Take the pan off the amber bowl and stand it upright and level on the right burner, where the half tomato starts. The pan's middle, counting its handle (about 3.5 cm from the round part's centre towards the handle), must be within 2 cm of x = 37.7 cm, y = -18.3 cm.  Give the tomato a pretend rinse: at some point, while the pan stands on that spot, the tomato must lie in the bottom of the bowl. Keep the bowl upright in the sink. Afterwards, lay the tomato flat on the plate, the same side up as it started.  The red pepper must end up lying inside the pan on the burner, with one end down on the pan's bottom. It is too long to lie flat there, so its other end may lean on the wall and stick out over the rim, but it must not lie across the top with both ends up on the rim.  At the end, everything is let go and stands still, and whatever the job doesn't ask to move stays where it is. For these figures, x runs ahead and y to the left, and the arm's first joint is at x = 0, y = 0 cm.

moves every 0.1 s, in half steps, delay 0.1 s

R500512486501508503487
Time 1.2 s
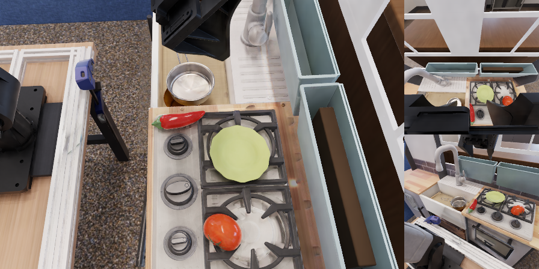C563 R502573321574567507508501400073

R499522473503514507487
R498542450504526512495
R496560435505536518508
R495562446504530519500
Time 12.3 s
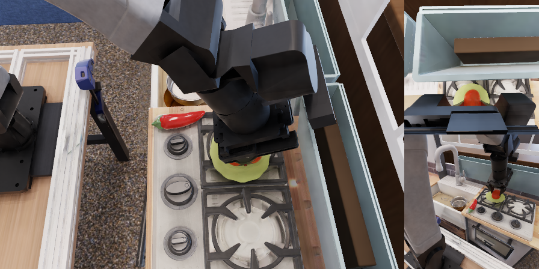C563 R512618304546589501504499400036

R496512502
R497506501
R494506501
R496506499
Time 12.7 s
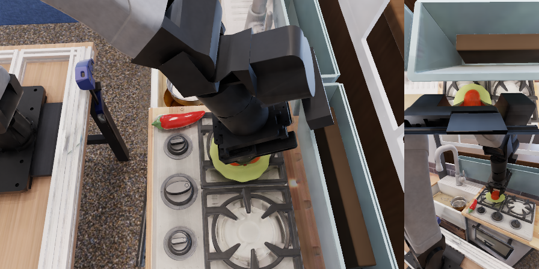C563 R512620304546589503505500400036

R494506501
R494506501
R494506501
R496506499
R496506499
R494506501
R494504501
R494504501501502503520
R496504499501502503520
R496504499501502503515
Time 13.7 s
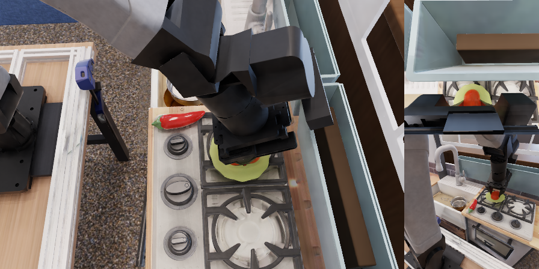C563 R511620304545589503506500400047

R500494500
R500494500
R500494500
R492472497
R485452497
R472428513503510502500
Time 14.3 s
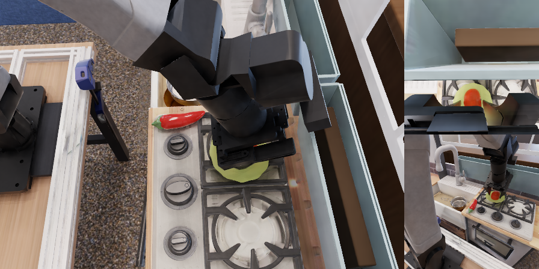C563 R511621304545589503506500400055

R462406525504520505500
R473408540508534503500
R489418553508544498500
R491440559509552501500
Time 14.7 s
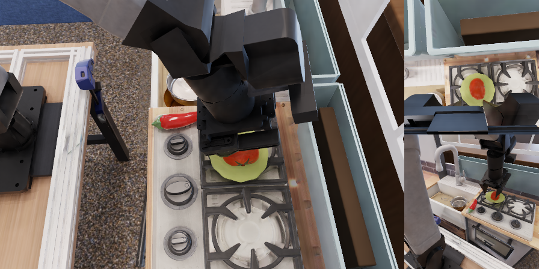C563 R504616308538593504499504400055

R487454559511558505500
R489454555509560504500
R495452554511562502500
R497454554511562502500
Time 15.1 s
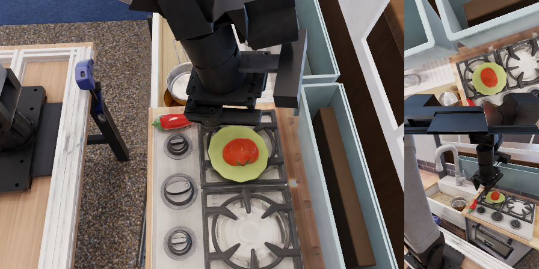C563 R500614320530596500474508404055

R498456557511562502500
R496462560511562502500
R495470564511562505500
R491482571511562505486
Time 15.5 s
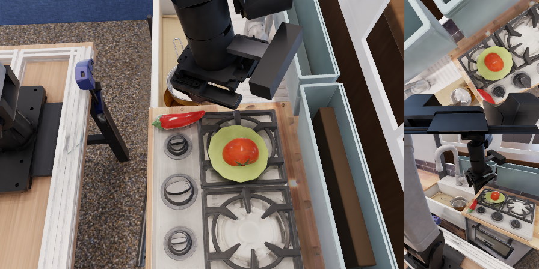C563 R497612330523597498449511415055

R490490575511562505486
R499486552507548500500
R496494553508544498507
R494504556507544500500
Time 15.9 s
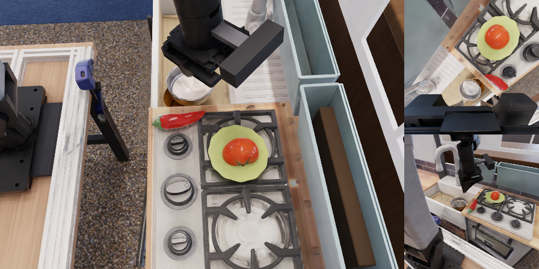C563 R493613341516599498430510429041

R491510557507542500500
R490514568509542501500
R495512569510542500500
R502510569509542497500
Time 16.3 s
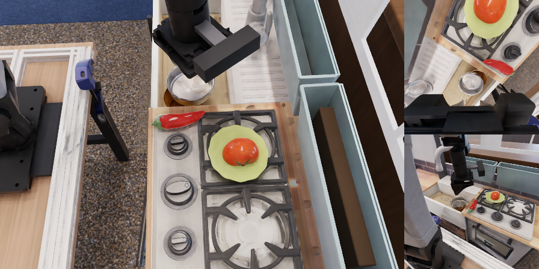C563 R488618350509600497418506443040

R511500551510532492500
R515496546511528491500
R517494543511526491500
R516494544508524491500
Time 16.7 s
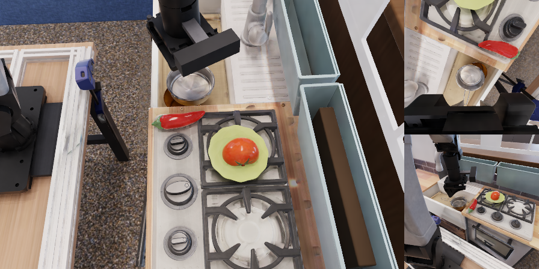C563 R485622356506600497411504455040

R513494545508520491500
R515492539508518491500
R517486528508514491500
R519486525508512491500
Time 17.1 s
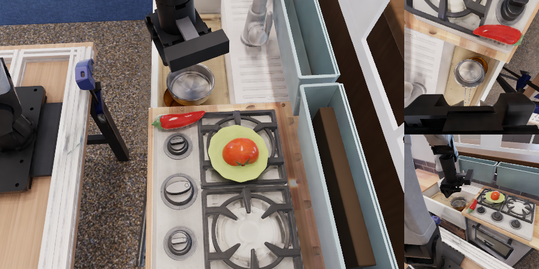C563 R483624361505600498407504463040

R518486527508510491500
R514488529508510491500
R513488531508510491500
R515486527507508490500
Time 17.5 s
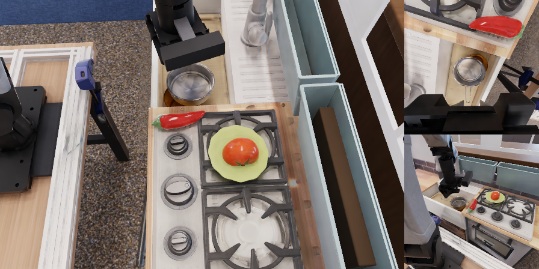C563 R483625362504600499406504467040

R519484522507506490500
R521482519507504490500
R520480516507504490500
R520480513507502490500
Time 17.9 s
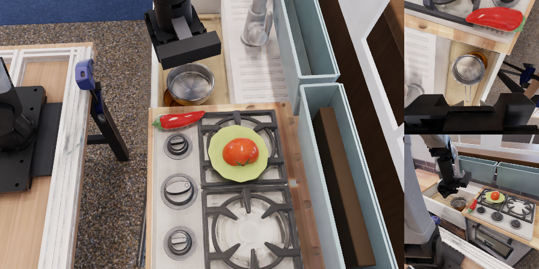C563 R483626364504600499405503469040

R520480513505502489500
R520480513505502489500
R518480512504502491500
R515482510504500491500
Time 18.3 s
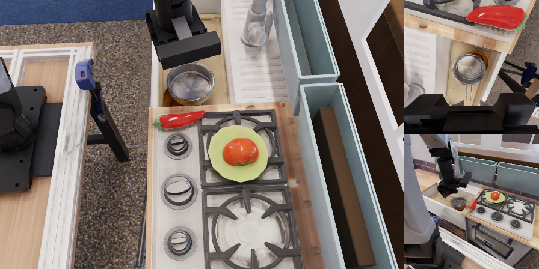C563 R483626365505600500405504470040

R514482507503500492500
R513482506503500492500
R511484505503500495500
R508486506
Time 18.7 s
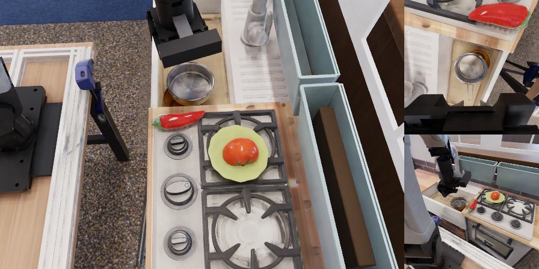C563 R484625365506600501405506470040

R503494502
hold
R497502498
R497502498
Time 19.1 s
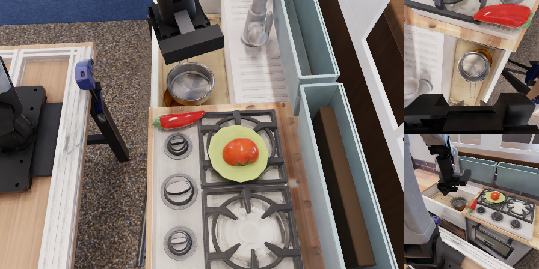C563 R485623366508600502405509470040

R497502498
R497502498
R498502496
R498502496
R498502496
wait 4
R499522502503500502500
R499544504508500503500
R500568507513500506500
R502584508514500507500
R504580508511500505500
R506566509509500501500
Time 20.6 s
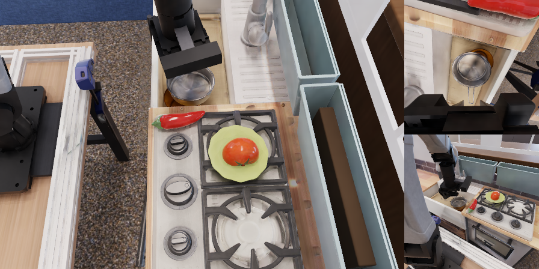C563 R484631366506600506404507471040

R509544511508500498500
R510534510507500497500
R508528506
R502526501
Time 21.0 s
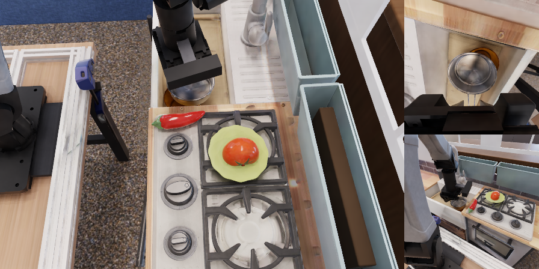C563 R485636367507599509405509471040

R498524499
R495522497
R493522496
R493522496
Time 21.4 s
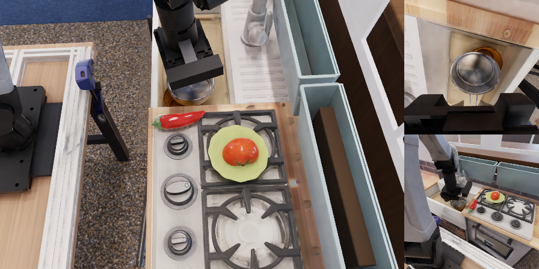C563 R486637368508599510405511471040

R493520496
R497510498
R500502500502500501460
R502498501500500500460
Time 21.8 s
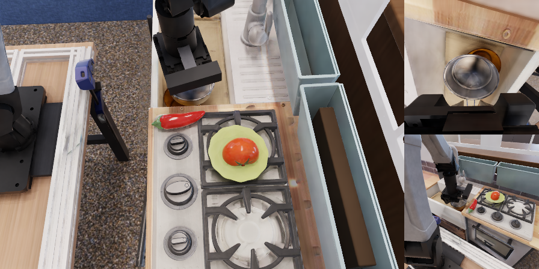C563 R485640367505599509404508472040

R502498501500500500474
R500500500500500500485
R500498500500500500485
R500500500500500500485
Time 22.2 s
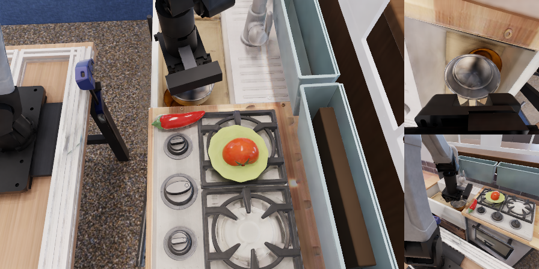C563 R485639367506599510405508472016

R500478500
R500458500
R500422500
R504388501
R511368502503500495490
R507372497
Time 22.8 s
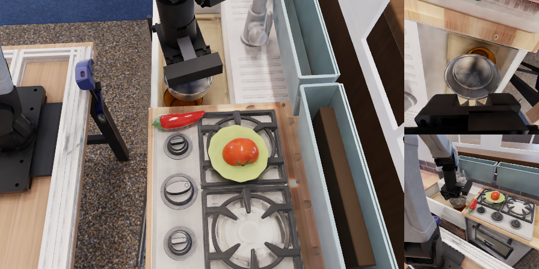C563 R484634367503600509404506471016

R496402492
R485428487
R482456488497500505490
R487468491
